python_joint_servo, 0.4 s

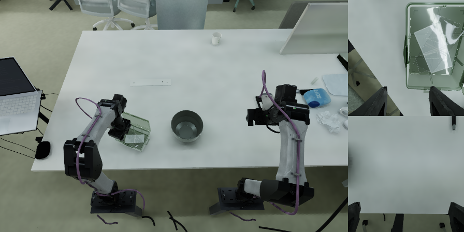R joints -13 75 90 -80 -6 -12, 272 -356 306, 44 1 -90, 0 -100 -1, 90. L joints -8 94 75 -74 1 -75, 274 267 147, -6 -1 -100, 92 -39 -5, 40. Camera -136 24 1013, 52 -1 -86, -2 -100 0
right.servo_j([-0.231, 1.306, 1.567, -1.389, -0.109, -0.205])
right.gripper.move(0.090)
left.servo_j([-0.145, 1.643, 1.315, -1.295, 0.020, -1.313])
left.gripper.move(0.040)

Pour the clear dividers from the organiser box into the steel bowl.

left.servo_j([-0.134, 1.613, 1.291, -1.269, 0.038, -1.290])
